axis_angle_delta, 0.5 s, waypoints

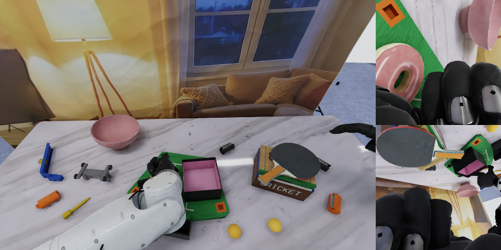R 403 -414 278, -9 49 -87, -98 -17 0, 94, tips -97 -72 184, -93 -206 198, -50 -116 104, -25 -109 113, -14 -106 107. L 478 121 73, 18 62 -76, 96 -28 0, 95, tips -61 82 210, -48 201 215, -23 116 122, -2 110 119, 11 106 111. Camera 164 -9 619, 72 1 -69, 0 -100 -2

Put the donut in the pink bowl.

left position: -0.3 -0.2 -2.2; rotation: 0.08 -0.19 -0.98 0.9
